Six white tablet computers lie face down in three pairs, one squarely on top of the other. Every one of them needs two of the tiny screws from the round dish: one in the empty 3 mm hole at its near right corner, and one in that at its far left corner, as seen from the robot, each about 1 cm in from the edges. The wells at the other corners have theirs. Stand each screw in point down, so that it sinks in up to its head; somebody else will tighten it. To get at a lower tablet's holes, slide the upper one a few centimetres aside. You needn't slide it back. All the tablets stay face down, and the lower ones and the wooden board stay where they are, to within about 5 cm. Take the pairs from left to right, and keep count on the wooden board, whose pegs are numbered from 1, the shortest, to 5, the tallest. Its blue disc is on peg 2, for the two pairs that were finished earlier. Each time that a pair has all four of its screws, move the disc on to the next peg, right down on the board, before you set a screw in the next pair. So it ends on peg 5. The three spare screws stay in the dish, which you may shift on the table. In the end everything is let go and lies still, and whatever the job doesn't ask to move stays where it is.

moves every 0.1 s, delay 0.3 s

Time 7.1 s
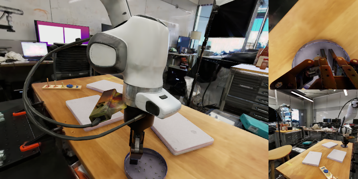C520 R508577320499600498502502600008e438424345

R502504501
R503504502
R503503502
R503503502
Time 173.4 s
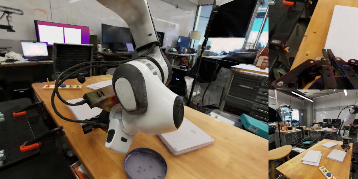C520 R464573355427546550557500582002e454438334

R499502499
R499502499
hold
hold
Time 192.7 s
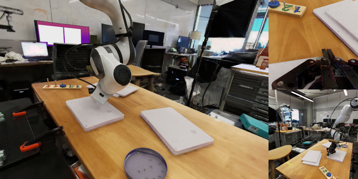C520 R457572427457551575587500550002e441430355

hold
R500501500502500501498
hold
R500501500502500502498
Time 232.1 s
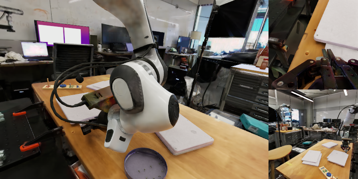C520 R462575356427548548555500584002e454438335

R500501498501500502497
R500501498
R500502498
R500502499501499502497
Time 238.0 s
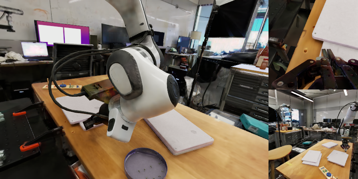C520 R464573356431557544554501584002e449432337

R496502500
R496502500501500501497
R497502500
R498501501502500502497
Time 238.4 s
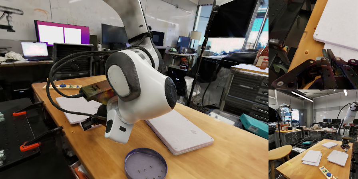C520 R463574356430556544554500584002e449432337

R498501501
hold
R500500500502500502497
R501499501502500503497
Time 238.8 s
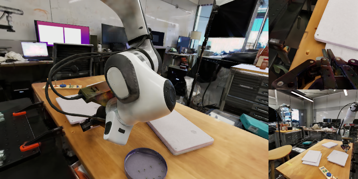C520 R462574356430556545554500584002e450433337

R502499501502500503497
R502500500502500503497
hold
R501501500
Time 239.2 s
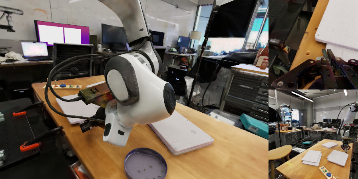C520 R462574356429554546554500584002e451434336

R500501500501500502497
hold
R500501500501500502497
hold
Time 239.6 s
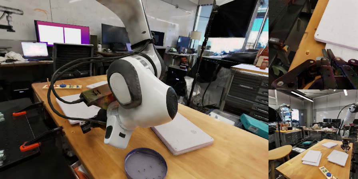C520 R462575356428552546554500584002e452435336

R500501500501500502498
hold
R500501500501500502497
hold
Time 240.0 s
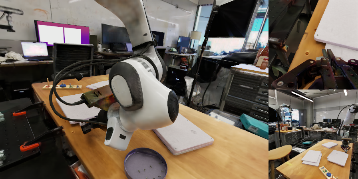C520 R462575356427550547554500584002e453437336

R500501499501500502497
hold
R500501499501500502497
hold
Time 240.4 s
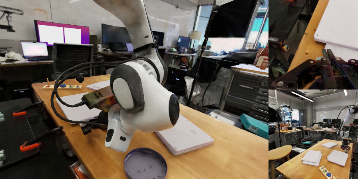C520 R462575356426548547554500584002e454438335

R500501500501500502497
hold
R500501500502499502497
R500501499
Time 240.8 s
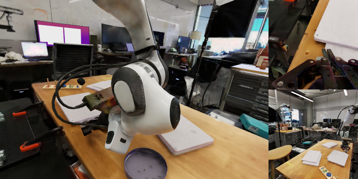C520 R462575356426547548555500584002e455439335

R500502499
R499503499501500502497
R499503499
R499502499
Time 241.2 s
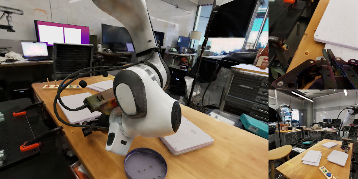C520 R462576356425545549554499584002e456441335

hold
hold
hold
hold
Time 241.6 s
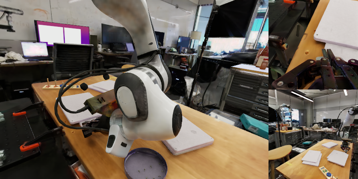C520 R462576356425543550555500584002e457442334

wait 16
R499501500500499500527
R499501500500499500527
R499501500500500500525
R501501499500500500516
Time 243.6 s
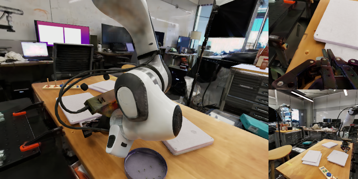C520 R462576356424543549554500584004e457442334

R503501500500501499507
R504501501
R504501501
R504501501
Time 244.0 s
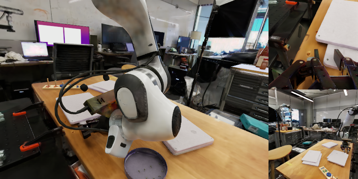C520 R461576356423542548553500585029e457442334

R504501501
R504501501
R504501501
R504501501
R504501501
R504501501
R503501501
R503501501
R503501501
R503501501
R503501501
R503501501
R503496501
R503491501
R503485501
R503479501
R511470493496503495478
R518462485493505491478
R530462472487508484481
R536464463482510479491
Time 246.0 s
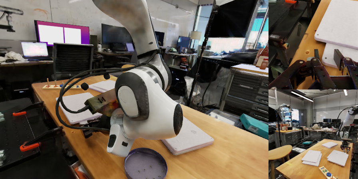C520 R464575355425545548554499584026e455439334

R539470457478511476500
R539477454476512474500
R539485454474512474500
R538491455473512475500
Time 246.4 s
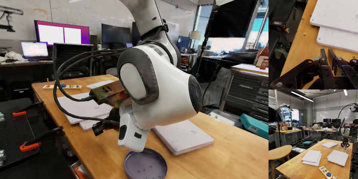C520 R480570345442567547561498579007e448431332

R538497455473512477500
R538501456472512478500
R534505460474511481500
R530507464476510483500
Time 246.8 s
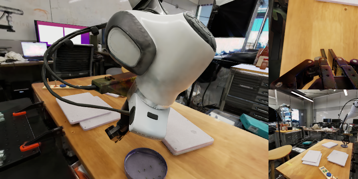C520 R496569330469589534570498572007e440423332

R521510473481508488500
R514514478485507492500
R503512487491504497500
R497508493495502500500
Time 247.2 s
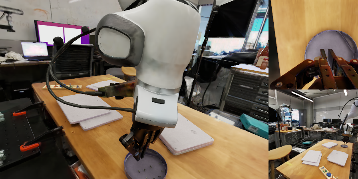C520 R513571316497600508578498563007e439422335

R493503498497501501500
R493499501
R493497502
R492498503
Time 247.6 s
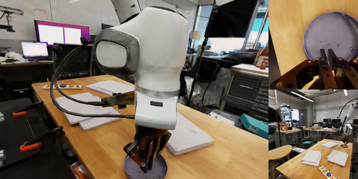C520 R515575312501600501580498561007e441424338

R491498503
R491499503
R493498502
R495497501
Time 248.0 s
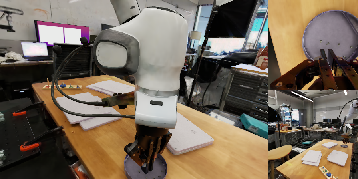C520 R515575312501600499580499560007e441424338

R497497501
R499496501
R500497502
R500498501
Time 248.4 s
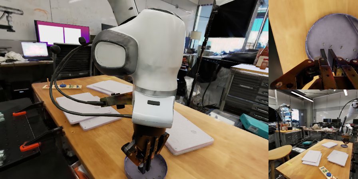C520 R514575312500600499580501560007e441424339

hold
hold
hold
hold
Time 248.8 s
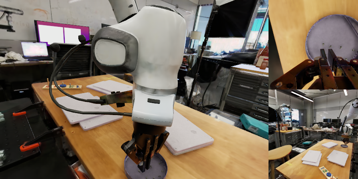C520 R514574313500600500580500560007e440424339

R497501504
R493501508500501500500
R490502511
R490502514
R493503512
R497504508
R501506504
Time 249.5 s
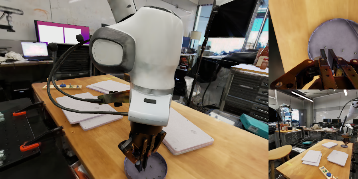C520 R511575314499600500580501560007e440423339

R503507501
R504508501
R504509500
R505510500
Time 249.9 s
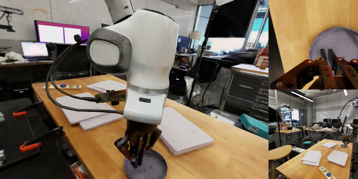C520 R509575316498600500580502560007e439423339

R505511499
R506511498
R506512498
R506511498
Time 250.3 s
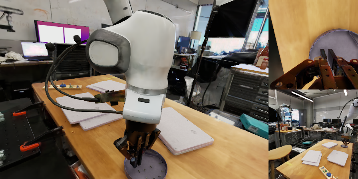C520 R509576317498600500580502560007e439423339

R507511498
R507510498
R507510498
R507510498
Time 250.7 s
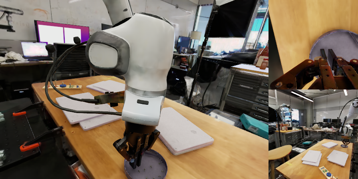C520 R508577317498600500580502560007e440423339

R507509498
R507509498
R508509498
R508509498
R507508498
R506506498
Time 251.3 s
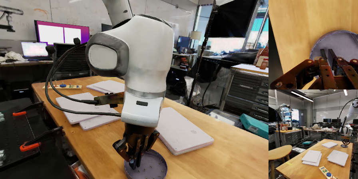C520 R509578317498600500581501559007e440424339

R505503498
R504501499
R503500500
hold
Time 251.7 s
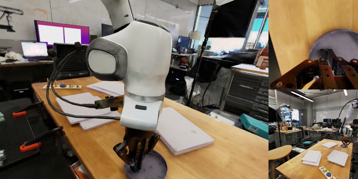C520 R510580317500600500581501559007e442425340

hold
hold
hold
hold
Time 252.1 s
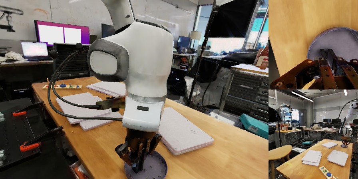C520 R510580316500600500581500559007e442426340

R499500500501500501492
R499500500501500501492
R499500501501500501494
hold
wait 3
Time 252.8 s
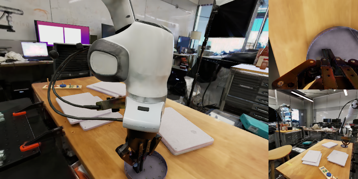C520 R511580316500600500581500559002e442426340

hold
hold
hold
R499498500
R499496500
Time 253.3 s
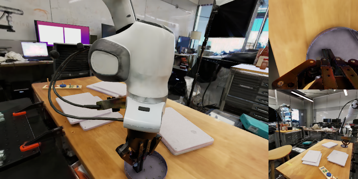C520 R510580316499600500581500559002e442426340

R499493500
R499491500
R499491499
R499491499
R499486499
R499482499
R494474512501497501498
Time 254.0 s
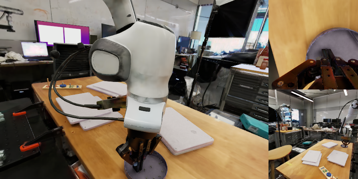C520 R510580317499600501581500559002e442425339

R488468526504493503498
R478468548507488506498
R469470564510485508498
R462476573511482510498
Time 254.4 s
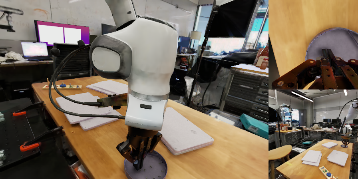C520 R510577319497600503579500561002e440424339

R459481577511481511498
R459485575510480512498
R460488574509480513498
R463490573509480513498
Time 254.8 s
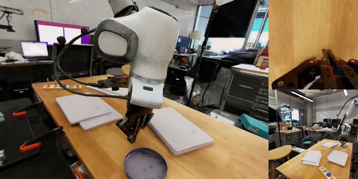C520 R504571338487598513570500571002e435420340

R466492572508481514498
R468494572507481514498
R470498572506481515498
R472503573505481515498
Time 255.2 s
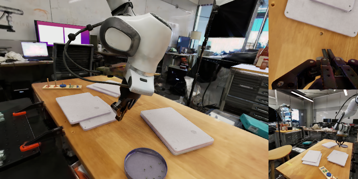C520 R490568365467592521552499585002e432419344

R473506574505481516498
R473509574504482517498
R474510574503482517498
R475512574501482517498
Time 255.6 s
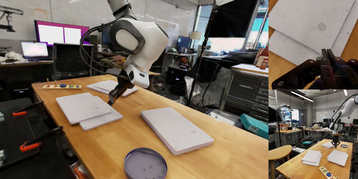C520 R479565389449583520534498594002e435423350

R476513573500482517498
R480515567499483515498
R483517560497485513498
R490519546495488510498
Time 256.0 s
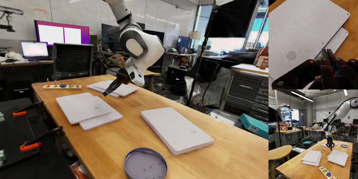C520 R468565412431571513515496599002e441434359

R494520535493490507498
R501517518492494503498
R505514506492497500498
R507510498492498499498
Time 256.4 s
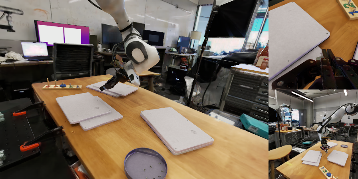C520 R461568430420560505501493600002e446447368

R507506494492499498498
R506505493492499497498
R505505492492499497498
R503504493493500497498
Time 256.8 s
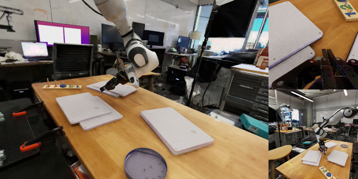C520 R461570433418557503499493600002e448453371

R501503496495500498498
R500503498497500499498
R499502499
hold
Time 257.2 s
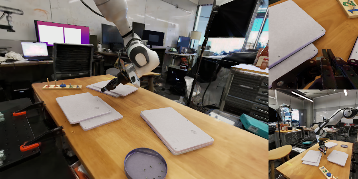C520 R462571431419559500498498600002e448454371

hold
hold
hold
hold
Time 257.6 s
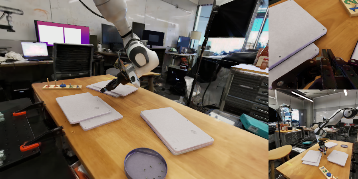C520 R462571431420560498498501600002e447454372

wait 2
R491501496
R483503491
R478504488501500502498
R475505487
R479503490
R484501493503501501498
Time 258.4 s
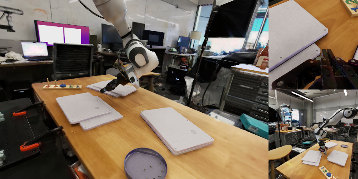C520 R461572430419559497498502600002e447454372

R489498497503501501498
R492497499504501501498
R494497500504501501498
R494497501504501501498
